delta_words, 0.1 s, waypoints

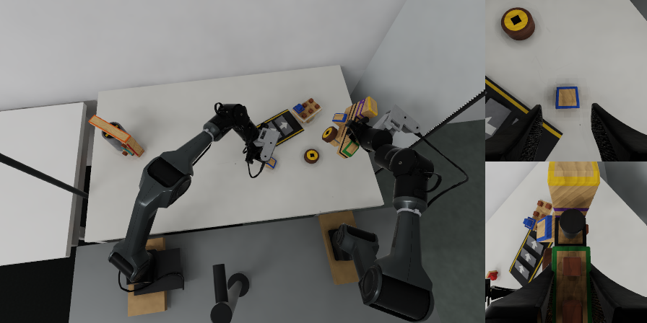R 310 699 357, -15 81 57, 81 43 -40, 31. L 63 836 360, 47 86 -19, -39 1 -92, 53. Camera 908, -2 93 37, 100 2 0

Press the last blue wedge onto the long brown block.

R down 1 tipaway 0 close 31 L right 5 down 16 near 5 tipaway 0 close 2
